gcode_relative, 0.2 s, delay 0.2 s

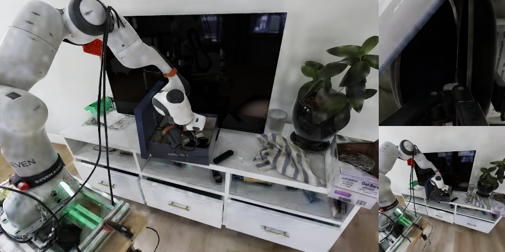R 529 -243 61, 35 2 -94, 51 84 20, 22. Camera -148 -642 714, 70 43 -57, 49 -87 -6

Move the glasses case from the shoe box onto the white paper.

G91 G1 X5.0 Y8.2 Z28.6 A0.0 B0.0 C0.0 S0.2
